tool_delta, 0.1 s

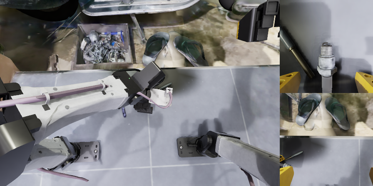R 290 241 226, -2 88 48, 100 -1 6, 94. L 54 535 143, 37 92 10, -13 16 -98, 67. Camera 719, 2 95 30, 100 -2 0

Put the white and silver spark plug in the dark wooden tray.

R500500500 L499498505501499500499
